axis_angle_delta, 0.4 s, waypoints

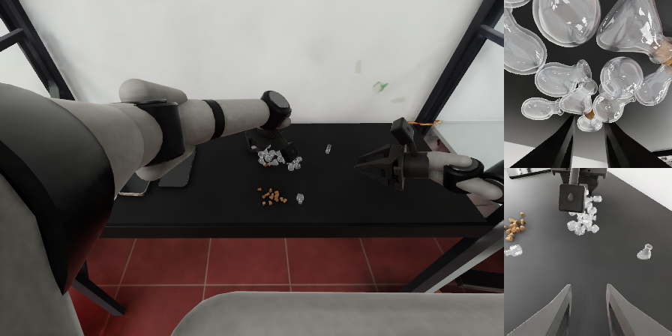R 495 -200 72, 43 80 -41, 88 -47 0, 30. L 626 61 13, 26 35 -90, -80 61 0, 25. Base. Camera 64 62 499, 70 1 -72, 1 -100 0

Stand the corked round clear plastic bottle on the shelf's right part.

right position: 0.0 0.0 0.0; gripper: 3.1
left position: 0.2 -0.1 0.0; rotation: -0.24 -0.66 -0.71 0.4; gripper: 1.0
